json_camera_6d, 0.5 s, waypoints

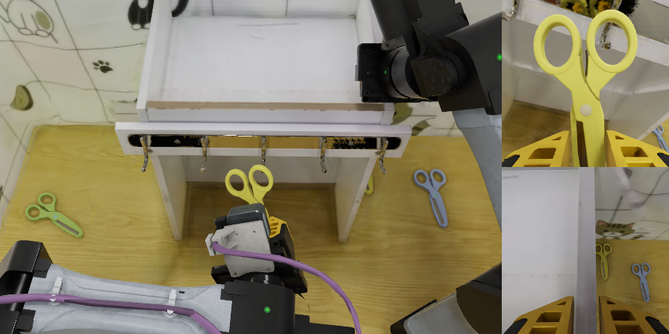R 172 -120 671, 0 -16 99, 100 1 1, 13. L 15 79 675, 5 -68 73, 95 -19 -24, 20. Camera 895, 0 -53 -85
{"right": {"position": [0.172, -0.120, 0.671], "rotation": [0.012, -0.988, -0.155, 1.000, 0.012, 0.005], "gripper": 0.013}, "left": {"position": [0.015, 0.079, 0.675], "rotation": [-0.301, -0.705, -0.642, 0.952, -0.186, -0.242], "gripper": 0.020}}

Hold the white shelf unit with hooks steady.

{"right": {"position": [0.172, -0.120, 0.671], "rotation": [0.014, -0.988, -0.155, 1.000, 0.013, 0.005], "gripper": 0.000}, "left": {"position": [0.020, 0.067, 0.698], "rotation": [-0.277, -0.692, -0.667, 0.959, -0.246, -0.143], "gripper": 0.000}}
